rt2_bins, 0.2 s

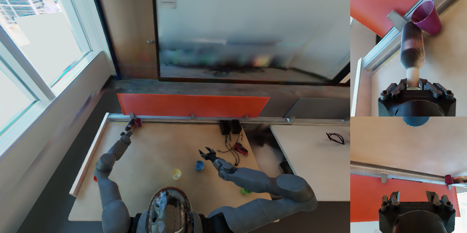R 518 -245 287, 80 37 -47, -42 91 1, 61. L 802 487 69, 72 29 -63, -24 -74 -63, 29. Camera -58 -3 1307, 67 -1 -74, 1 -100 3

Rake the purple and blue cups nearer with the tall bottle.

0 128 128 128 128 128 128 100 128 121 128 128 128 124 255
